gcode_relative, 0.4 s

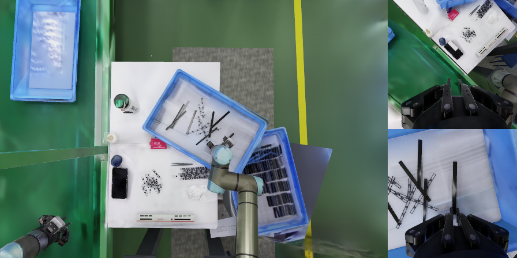R 642 -190 47, 1 0 -100, -72 -70 -1, 10. L 369 440 349, 0 1 -100, -72 -70 0, 23. Camera 707 -73 1323, 4 0 -100, 0 -100 0

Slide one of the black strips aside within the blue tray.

T1 G91 G1 X0.1 Y0.4 Z-4.7 A0.1 B0.3 C0.4 S0.0
T2 G91 G1 X0.0 Y0.0 Z0.0 A0.0 B0.0 C0.0 S22.7
